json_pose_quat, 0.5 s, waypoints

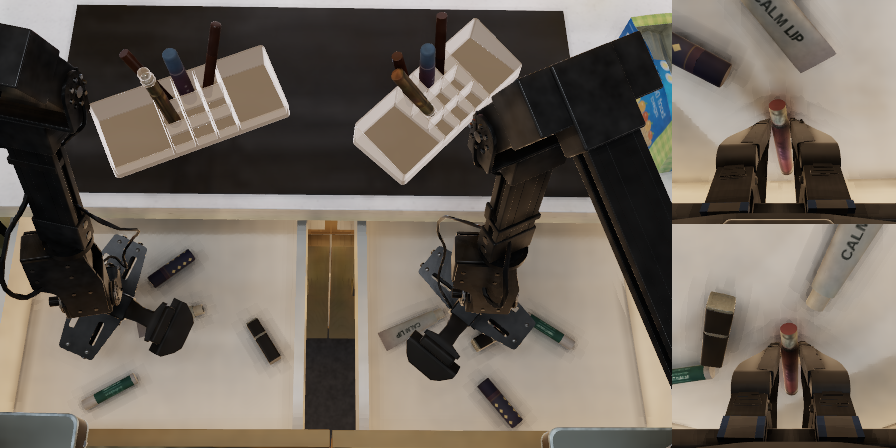R 287 -203 -142, 26 -9 -96, 62 78 9, 14. L 280 283 -140, 28 16 -95, -90 39 -20, 15. Camera -13 -8 810, 39 -1 -92, 1 -100 2
{"right": {"position": [0.287, -0.203, -0.142], "rotation": [0.138, 0.335, 0.932, 0.001], "gripper": 0.014}, "left": {"position": [0.280, 0.283, -0.140], "rotation": [0.161, -0.553, 0.817, -0.012], "gripper": 0.015}}

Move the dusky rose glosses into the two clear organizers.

{"right": {"position": [0.289, -0.203, -0.138], "rotation": [0.139, 0.337, 0.931, 0.002], "gripper": 0.005}, "left": {"position": [0.282, 0.281, -0.135], "rotation": [0.166, -0.553, 0.816, -0.014], "gripper": 0.005}}
